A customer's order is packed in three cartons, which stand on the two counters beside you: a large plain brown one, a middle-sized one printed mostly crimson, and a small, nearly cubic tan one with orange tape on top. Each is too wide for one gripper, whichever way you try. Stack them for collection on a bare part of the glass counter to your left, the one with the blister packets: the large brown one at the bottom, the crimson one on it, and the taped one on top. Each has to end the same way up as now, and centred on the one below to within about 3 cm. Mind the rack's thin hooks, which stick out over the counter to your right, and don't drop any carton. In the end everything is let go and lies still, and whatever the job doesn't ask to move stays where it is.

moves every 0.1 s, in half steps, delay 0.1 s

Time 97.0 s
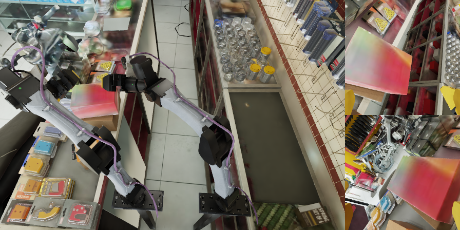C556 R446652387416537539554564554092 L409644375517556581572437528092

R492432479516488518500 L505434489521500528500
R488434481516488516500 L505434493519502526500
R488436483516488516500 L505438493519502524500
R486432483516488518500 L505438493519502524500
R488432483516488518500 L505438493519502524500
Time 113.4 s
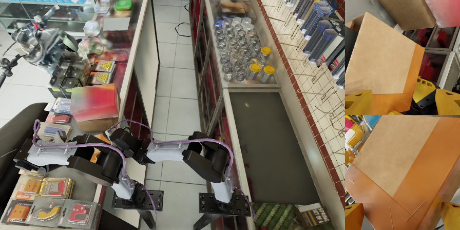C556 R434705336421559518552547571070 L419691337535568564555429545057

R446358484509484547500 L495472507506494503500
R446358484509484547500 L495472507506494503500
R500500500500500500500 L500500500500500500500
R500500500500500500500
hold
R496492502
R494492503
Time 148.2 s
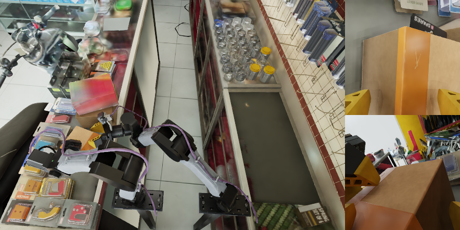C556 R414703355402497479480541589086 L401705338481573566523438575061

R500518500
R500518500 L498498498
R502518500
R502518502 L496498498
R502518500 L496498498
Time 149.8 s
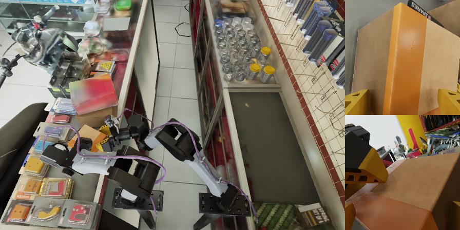C556 R423701351402498480481540590087 L412702340481571568529438573061

R519410371519460522500 L574436562542542497500
R517422371516460518500 L571444558540540493500
R507426372516456518500 L567450557539538491500
R507416368516448516500 L568440553537532486500
R505422369516448514500 L568444551534530484500
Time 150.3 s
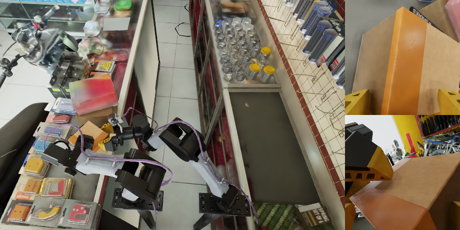C556 R426698351402496483482537591087 L413699341481569570534437570061

R503424369516448514500 L568446551534530484500
R503432369516448512500 L564450551534530484500
R508428362513442511500 L564440547532526482500
R508434362513442509500 L562440547532526482500
R508436362513442509500 L560440549532526484500
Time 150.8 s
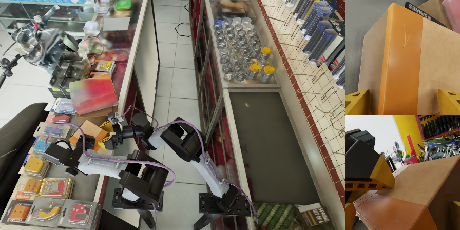C556 R427694351402494482481535592087 L415698341482569570533437570061

R504442363513444507500 L554444550533528486500
R504446363511444507500 L552446550533528486500
R502448363511444507500 L550446551533528488500
R502448363511446507500 L548446551533528488500
R502448363511446507500 L548444551533528488500
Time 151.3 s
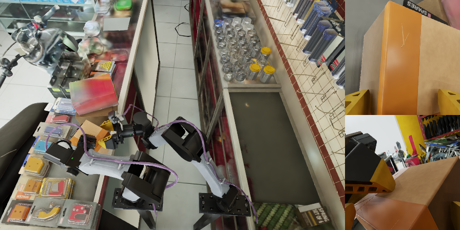C556 R428693351402494481480534592087 L416698341483569570532437571061

R502448363511446507500 L548444551533528490500
R502448363511446507500 L546444551533528490500
R502448363511446507500 L546444551533528490500
R502448363511446507500 L546444551533528490500
R502448363511446507500 L546444553533528490500
R502448363511446507500 L546444553533528490500
R500500500500500500500 L500500500500500500500
hold
R499498492
R496496486 L505496506
R496496484 L505494507504504498500
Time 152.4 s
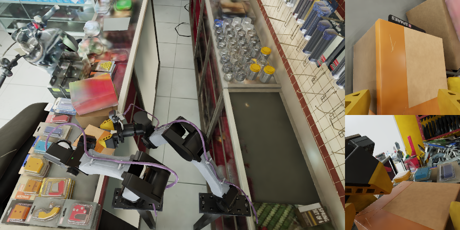C556 R428693352402494482481534592087 L416698340482570569530438572061

R496496484 L505494507504504498500
R496496484 L505494507
R508492501497494488500 L497496492505512493500
R522490518491494475500 L488498479507520487500
R523518522491496473500 L488510481507520487500
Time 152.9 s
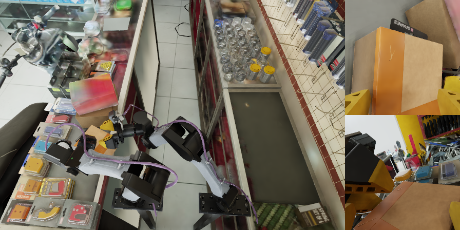C556 R428695351402498479480536591087 L415699339485570569530436571061

R520534520492498479500 L493518491507518493500
R514544513494498487500 L508514503508518499500
R508554499495498489500 L511516509508514499500
R503570494493498489500 L512524513506512497500
R504568496493498489500 L509524511504508496500
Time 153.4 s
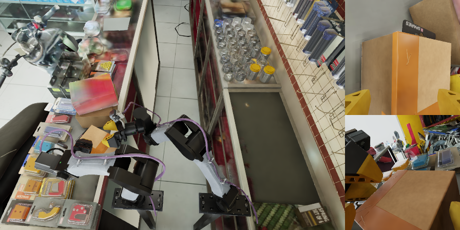C556 R430697353402504479482539590087 L414701337490570571533435569061

R505572493490500485500 L505520509504510498500
R506562495490500485500 L503516510506510497500
R506554495490500485500 L503516510506510497500
R506550495490500485500 L505514509506510497500
R506546495490500487500 L505510507504508500500
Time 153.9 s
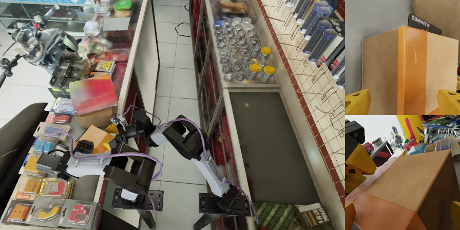C556 R430704353403508478483542589087 L414704337492570571534435568061

R506534497493500489500 L505506507504506500500
R504526498493500491500 L505504507504506498500
R504520496495500493500 L505502506504506498500
R504514498495500493500 L505502506
R504508498495500494500 L505500506
R502504498495502494500 L505500506502504498500
R502498498498502496500 L505498506
R502498498 L504498504
R502498498 L504498504
R502498498 L504498504
R502498498 L504498504
R502498498 L504498504
R502498496 L504498504
R502498496 L502498504
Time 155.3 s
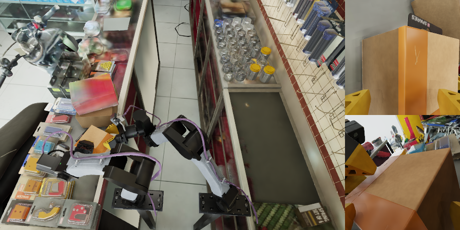C556 R430704353403508478484543589087 L414704337492570571535435568061

R502496496 L500498504
R502496496 L498498504
R502496498 L498498504
R502496498 L498496504
R502496498 L498496504
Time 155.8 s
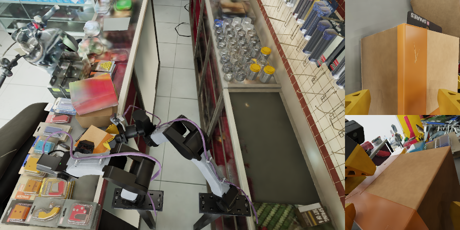C556 R430704353403509478484544588087 L415704337493570571535435567061

R502496498 L498496504
R502496496 L498496504
R485502474504496502500 L497498508504496504500
R468506449506492503500 L493498511507490507500
R456510435508488503500 L493498511509486511500
R456508418506480503500 L493494507515488506500
R459504404504468504500 L494484503520492498500
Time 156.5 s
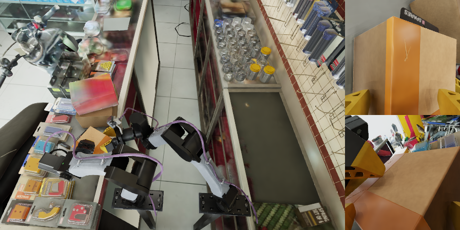C556 R427704349403510479485542590087 L414704338488568572536435567061

R459502392503460506500 L498482504521496492500
R458482382503454508500 L501462512529502493500
R459466374505450511500 L505442524540508493500
R457466368506446513500 L503440522540510493500
R456468362506444515500 L502442520540510493500
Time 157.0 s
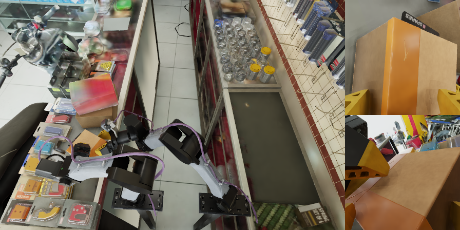C556 R422702344404510475481540590087 L409703334482567572531434568061

R475460370504434514500 L518436516533504488500
R494454378501424510500 L534432514526498483500
R505450383499418508500 L546418515524496483500
R509446386497414506500 L548406517524494483500
R511442390492416503500 L549396521524494483500
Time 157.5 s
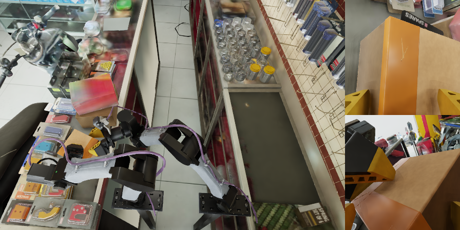C556 R418691341408505462466536587087 L406694330475564572527433569061

R514442394490418499500 L547392525524494483500
R517448401488422497500 L548388533522498485500
R518454409487426493500 L547384541523502489500
R515456418487432493500 L544386551523508491500
R514460426489438491500 L541390556523512491500
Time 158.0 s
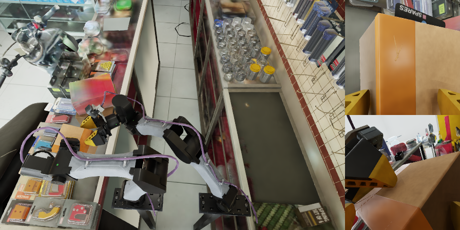C556 R418673343415501447450532581087 L408678330471565570519432571061

R512460428489444491500 L537396560521514492500
R510460428489448491500 L531398563521518492500
R505456435489454493500 L528400567521522492500
R501454437491460493500 L526404571523524491500
R497454440493464495500 L527406573521526494500
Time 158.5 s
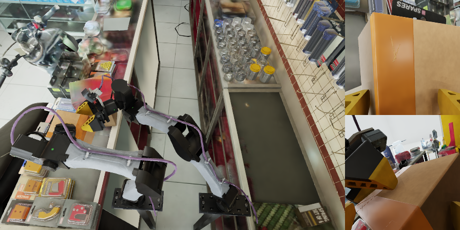C556 R419657349415497447449532580087 L409663336475565571520432570061

R495454442495470494500 L527406575522528495500
R490456447496474496500 L525408582522530497500
R486462449494478497500 L524412584522532497500
R482470452494480497500 L524418590522534497500
R479476454496482496500 L525422592522536495500
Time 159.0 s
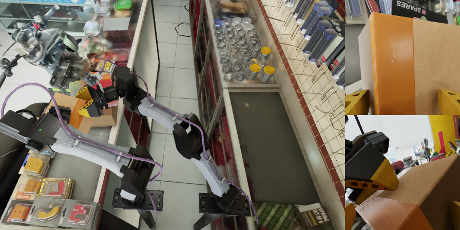C556 R420646357411495455456532584087 L409651344482565574527431567061

R477480456496484498500 L527426596522536497500
R475484459498486498500 L530430599522538497500
R473484459500488500500 L532436603524540499500
R473480459502488502500 L534438607524542499500
R471484457502490504500 L537444609526542499500
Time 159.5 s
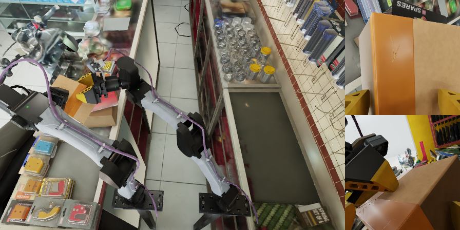C556 R421638368404493472471533590087 L408644357493566575536431563061

R469484457505490506500 L541448612526544497500
R467490458505492506500 L545454612528544497500
R465492460505494507500 L549454613530546497500
R459506462505494506500 L553460615530546497500
R454516465505494506500 L558462616530546495500
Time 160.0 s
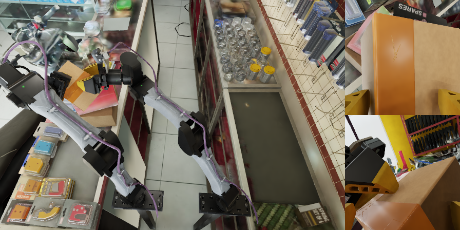C556 R422635381400491496494533594087 L408642374505565576547431556061

R450530468502494504500 L562466616530546495500
R442544468502494502500 L563470613527544493500
R438554465502492502500 L565472609527542493500
R435562463500490500500 L567472607530542495500
R436556455502484502500 L568470603532540496500
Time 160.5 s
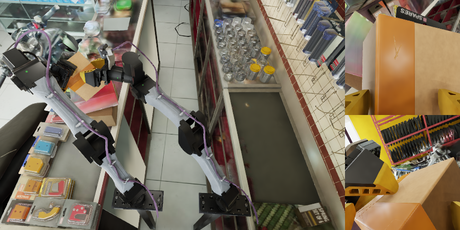C556 R423638394402491519515534593087 L408645389514564575554431548061

R438548447504482504500 L568466603534538498500
R442536430507474505500 L565458579534532500500
R444526416507466507500 L563450557534528502500
R447542424505466506500 L549466541530520503500
R451558439502470504500 L540482532527516503500
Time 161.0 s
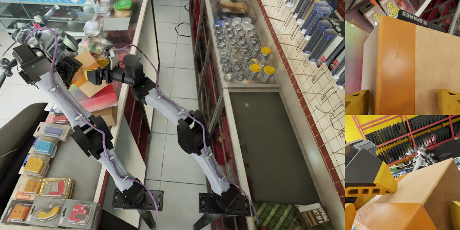C556 R425645400405493529525534590087 L409651397518564575557431545061

R453548443503472506500 L539470526527514505500
R461546458500478504500 L532462518523510507500
R467554476496484500500 L525466509517506506500
R467558478494484499500 L525468507513506505500
R483530488494488499500 L504476500506500503500
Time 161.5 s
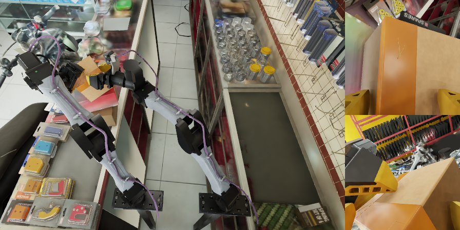C556 R424651400405496530526536590087 L409657397519565574556431546061

R498506500494492501500 L483482490502496504500
R509490509494494501500 L468490484498494504500
R531478508496494502500 L457468475505486511500
R547460505501492506500 L452458471512480517500
R557452504501494506500 L454456467514478518500
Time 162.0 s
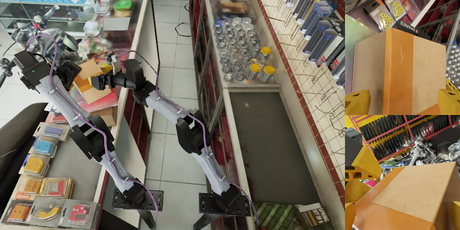C556 R426654401404501529527539588087 L406654395516564575556432547061

R579424501501494506500 L459426456521468526500
R594400497501496508500 L464396448530462533500
R574414494501496508500 L469406461526466531500
R543438493501496508500 L469428477519474524500
R515472494501494506500 L465462496512482517500
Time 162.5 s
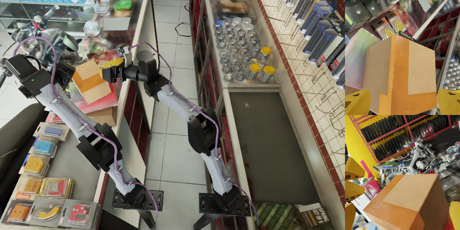C556 R440640402405498530527538588087 L405641387500556583558432545061

R502502498496494502500 L464492500505484509500
R500506500496494502500 L466496498503484508500
R502504502496496502500 L468498498501486508500
R502504502 L469496495501486508500
R502504502 L469496495501486508500
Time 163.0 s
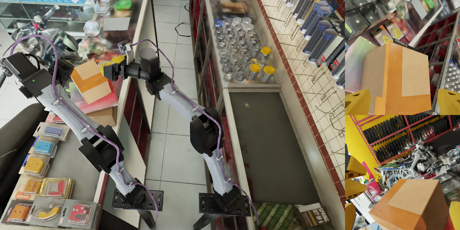C556 R440640401404498529526538589087 L404641387499555584558432545061

R502504502 L470496497503486508500
L470496497503486508500
L471496497503486508500
L471496495501488508500
L471494495501488508500
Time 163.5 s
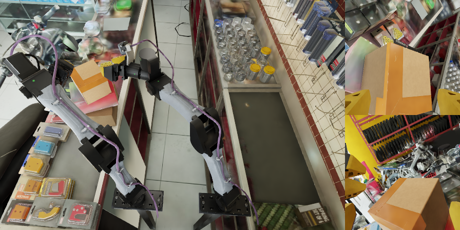C556 R440641401404499529526539588087 L404641387498555584558432546061

L473494495503488508500
L473494495503488506500
L473494495501488506500
R498498502 L473494495503488508500
R500496504 L473494495503488508500
